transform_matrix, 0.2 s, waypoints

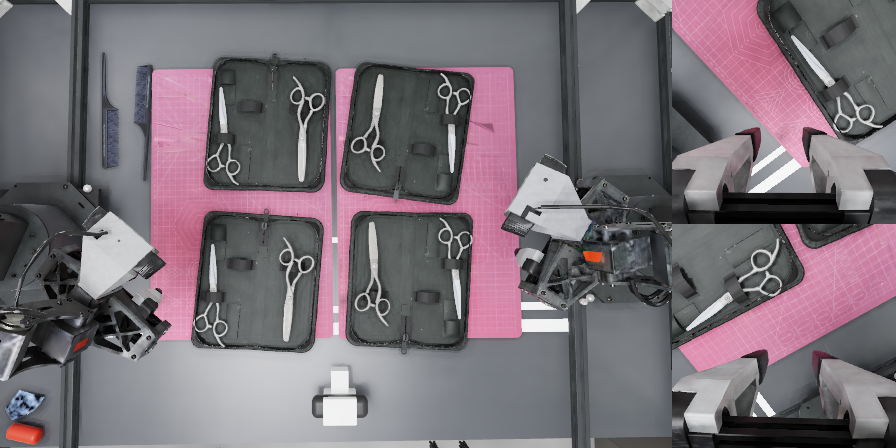R 1 -261 133, 9 14 -99, 85 -53 0, 35. L -52 262 133, 14 -10 -99, -65 -76 -2, 33. Camera -3 1 700, 5 0 -100, -1 -100 0
right matrix: 0.520 0.850 0.088 0.001 0.839 -0.527 0.136 -0.261 0.162 0.003 -0.987 0.133; gripper: 0.035
left matrix: 0.744 -0.654 0.139 -0.052 -0.647 -0.756 -0.099 0.262 0.170 -0.016 -0.985 0.133; gripper: 0.033

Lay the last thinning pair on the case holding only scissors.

done
